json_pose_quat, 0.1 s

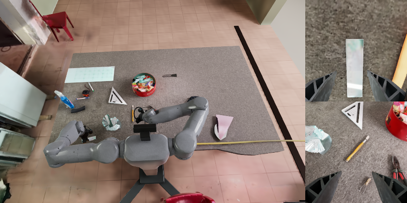R 325 58 202, 44 36 -82, 64 -77 0, 49. L 219 523 34, 1 0 -100, -98 -19 -1, 49. Camera -194 -40 1360, 49 0 -87, -5 -100 -2
{"right": {"position": [0.325, 0.058, 0.202], "rotation": [0.100, -0.898, -0.322, -0.282], "gripper": 0.049}, "left": {"position": [0.219, 0.523, 0.034], "rotation": [0.002, -0.773, 0.634, -0.003], "gripper": 0.049}}

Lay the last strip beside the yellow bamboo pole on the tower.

{"right": {"gripper": 0.050}, "left": {"position": [0.216, 0.523, 0.020], "rotation": [0.001, -0.771, 0.636, 0.001]}}
